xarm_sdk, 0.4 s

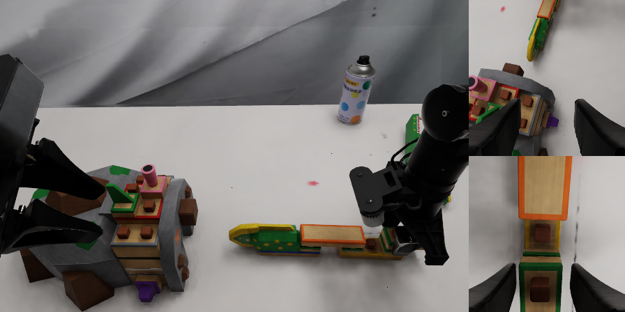R 297 -241 45, 0 1 -100, 100 -5 0, 43. L 215 142 233, 23 -60 -77, -97 -23 -11, 43. Camera 27 -15 471, 73 4 -68, 0 -100 -5
right.set_servo_cartesian([296.6, -241.2, 45.5, -179.8, -0.7, 87.3])
right.set_gripper_position(370)
left.set_servo_cartesian([214.9, 142.0, 233.1, -172.0, -38.9, -81.8])
left.set_gripper_position(367)

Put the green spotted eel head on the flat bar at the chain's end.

right.set_servo_cartesian([296.5, -241.1, 54.7, -179.6, -0.4, 87.4])
right.set_gripper_position(378)
left.set_servo_cartesian([214.9, 142.0, 233.2, -172.0, -38.9, -81.8])
left.set_gripper_position(371)
